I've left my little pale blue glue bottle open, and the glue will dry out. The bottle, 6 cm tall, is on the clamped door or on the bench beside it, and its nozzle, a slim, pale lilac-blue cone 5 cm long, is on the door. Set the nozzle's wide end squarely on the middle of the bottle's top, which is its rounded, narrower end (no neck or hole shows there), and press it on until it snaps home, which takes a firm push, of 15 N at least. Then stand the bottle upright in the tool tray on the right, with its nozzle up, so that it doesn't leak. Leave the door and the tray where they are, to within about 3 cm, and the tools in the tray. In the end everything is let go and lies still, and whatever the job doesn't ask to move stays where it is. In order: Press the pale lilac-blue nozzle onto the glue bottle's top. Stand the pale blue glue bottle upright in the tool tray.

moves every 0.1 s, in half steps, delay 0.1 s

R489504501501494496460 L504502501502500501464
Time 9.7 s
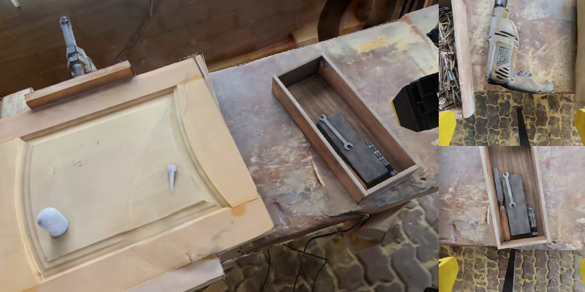C561 R571604323485590541595501531095 L347603245486589543595500532095

R479508499502486494460 L507504505502502501464
R458514498506472487461 L516508510506504500481
R446516498508462484482 L525508513510506501500
R437514499514456479490 L536510519515508501500
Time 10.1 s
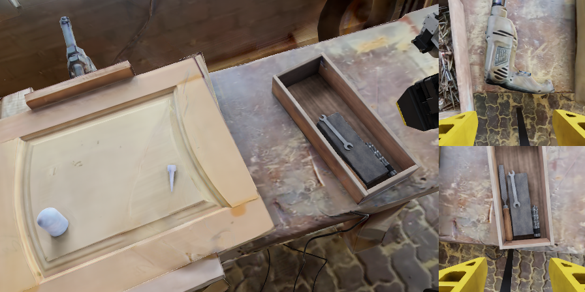C561 R567607323484591539592499539043 L348605245486589543595500530059

R439510500516456478500 L540510525519510500500
R440510502516454478500 L542510532523510500500
R442508503516454478500 L544512537525510500500
R442510503516454478500 L546510539526510498500
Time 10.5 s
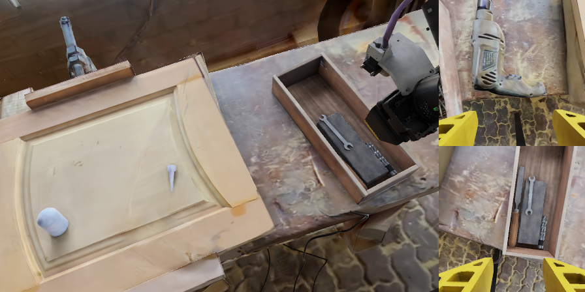C561 R555610322484591539579488560038 L355609247489587549597499524059

R439514504516454478500 L545508541528510499500
R437520506515454476500 L542506542528510499500
R436520507515454476500 L545506541528510499500
R436520507515454476500 L544504543528510499500
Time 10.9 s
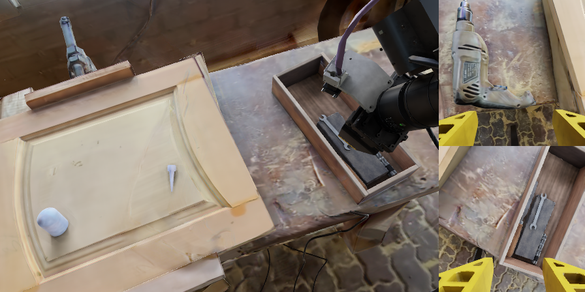C561 R545613321483590541560477577038 L362614251493582557598497517059

R438520508515454476500 L545504541528510499500
R436520507514454477500 L542504542528510499500
R437520506512452477500 L542504542530508500500
R435520505512452477500 L542504542530508500500
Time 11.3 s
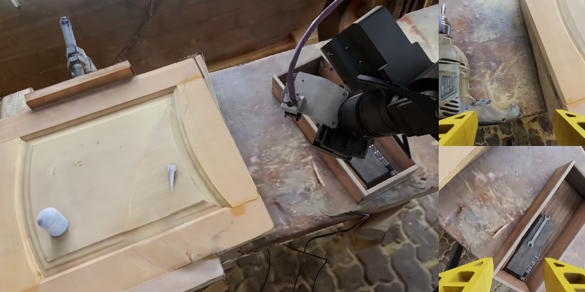C561 R534616321483589541536467587038 L370618255498577564599495509059

R435520505513452475500 L542502542530508500500
R433516504514452477500 L541498542530508500500
R430510505516452478500 L541498542530508500500
R430504507517450481500 L541498542530508500500
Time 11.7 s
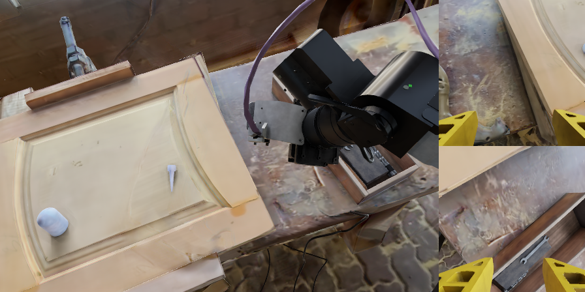C561 R524622320484590539510462592038 L378622260504570571600493501059

R430502507517450481500 L542496542530508500500
R430506507515450480500 L542496542532508498500
R428508505515450480500 L542494542532508498500
R428508505515450480500 L542494542532508498500
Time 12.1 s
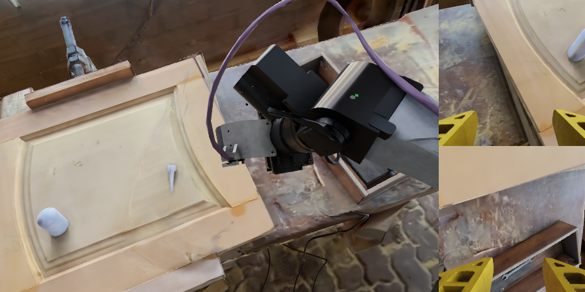C561 R514625320483590540483457589038 L386627264509564576600494494059

R429508503515450480500 L544490543532508498500
R428508505515450480500 L544494543532508498500
R427508502514450477500 L544498543530508498500
R427512502514448477500 L544500543530508498500
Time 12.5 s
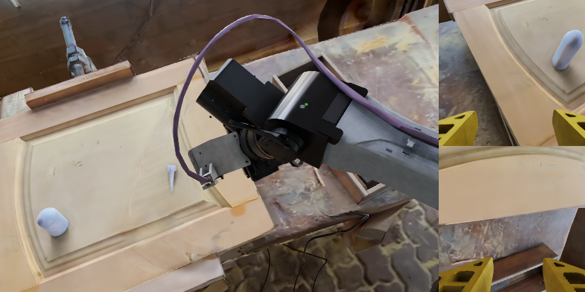C561 R503628320482590541457456579038 L393630268514556582599495487059

R430512501514448477500 L544496543531508496500
R435514499512448477500 L547494542531510496500
R432514500512448477500 L547492542531510496500
R431514497513448475500 L549490540533510497500
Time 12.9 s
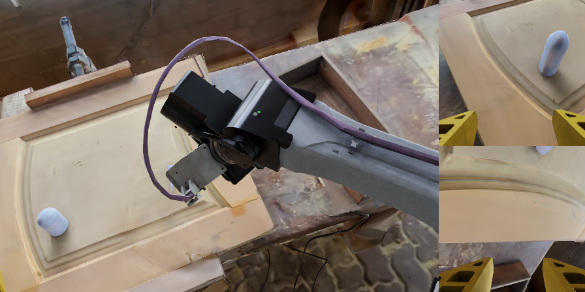C561 R492632320481589540435457563038 L400635272519549585598496480059

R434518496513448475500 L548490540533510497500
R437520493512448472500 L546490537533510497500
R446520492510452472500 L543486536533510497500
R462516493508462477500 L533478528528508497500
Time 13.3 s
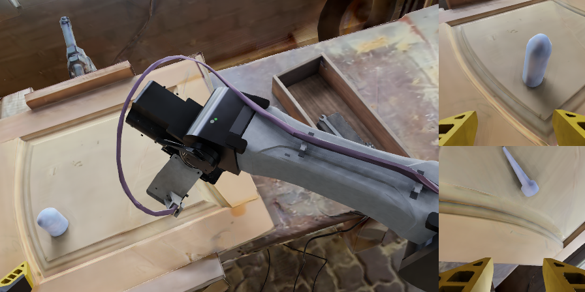C561 R479634321479589541418461542038 L407639277525541588597497474059

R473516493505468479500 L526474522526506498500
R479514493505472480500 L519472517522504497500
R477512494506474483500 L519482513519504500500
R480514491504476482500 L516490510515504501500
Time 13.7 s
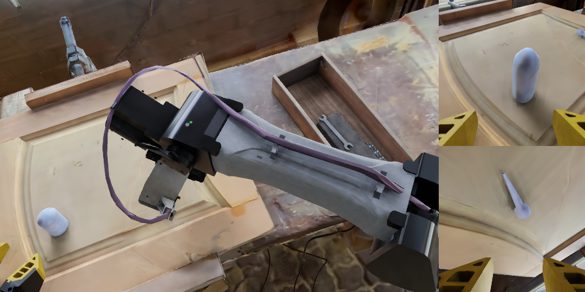C561 R473636321478589541410465528038 L411638280528533590596498471059

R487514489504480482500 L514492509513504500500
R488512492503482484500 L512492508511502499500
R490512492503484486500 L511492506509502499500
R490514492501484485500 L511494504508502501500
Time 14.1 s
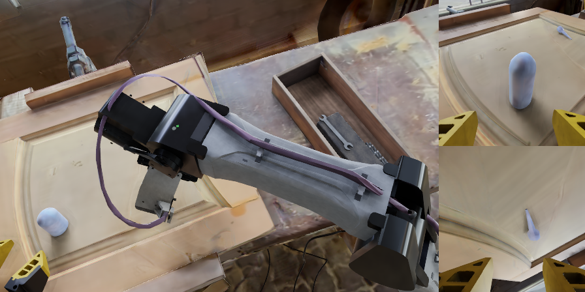C561 R470637320478589541407469519038 L412639281529530591595499470059

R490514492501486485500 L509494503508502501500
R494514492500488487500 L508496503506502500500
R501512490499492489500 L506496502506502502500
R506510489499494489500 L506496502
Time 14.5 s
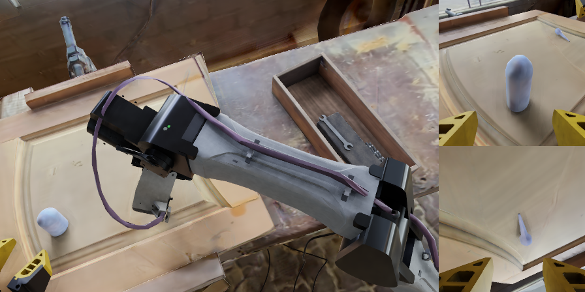C561 R467638321478589540405471513038 L413638281530529591595499469059

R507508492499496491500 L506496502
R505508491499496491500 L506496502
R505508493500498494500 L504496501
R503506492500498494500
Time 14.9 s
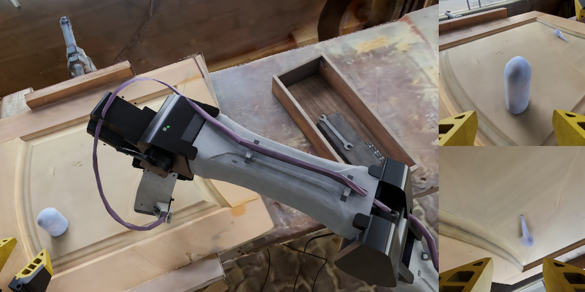C561 R468638320479589540405472512038 L414638281530528591595500469059

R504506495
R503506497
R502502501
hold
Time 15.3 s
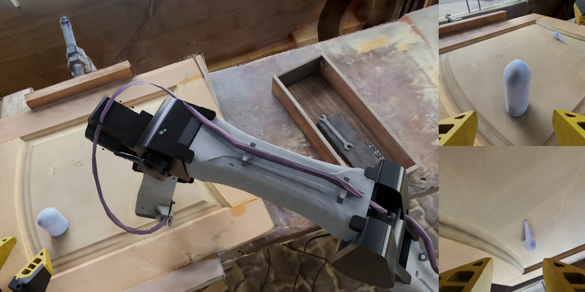C561 R468639319481590540404475511038 L414638282530527592595501469059

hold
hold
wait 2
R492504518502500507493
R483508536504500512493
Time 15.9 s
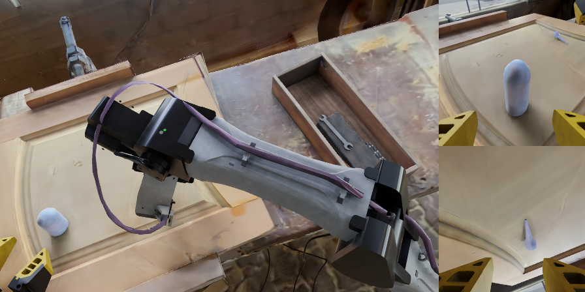C561 R468639319481590540404475511037 L414638282530527592595501469059

R477514549505502517500
R476518551505502517500
R478522545504500514500
R479520535502500511500
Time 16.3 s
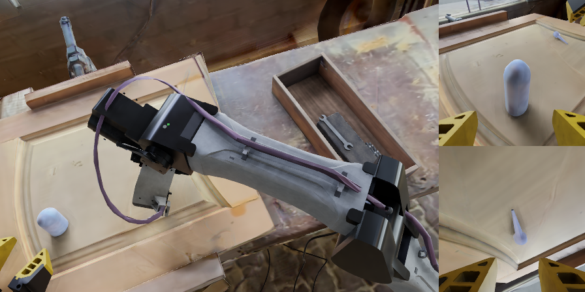C561 R466639325476587543406469511032 L414638282530527592595501469059

R482516521499498508500
R483514518497498508500
R485512518497498508500
R486506521499500508500
